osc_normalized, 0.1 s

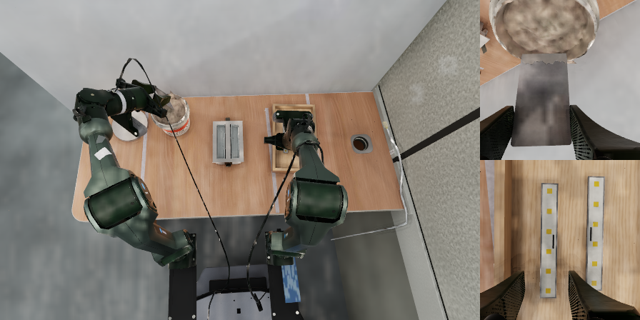R 325 -196 34, 23 -1 -97, -5 -100 0, 37. L 421 197 201, 58 -46 -67, 62 78 0, 49. Camera -12 -22 850, 33 -1 -94, -3 -100 1

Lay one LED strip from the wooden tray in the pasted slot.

[0.002, -0.001, -0.007, 0.000, 0.000, 0.000, 0.28, 0.000, 0.000, 0.000, 0.000, 0.000, 0.000, 0.83]
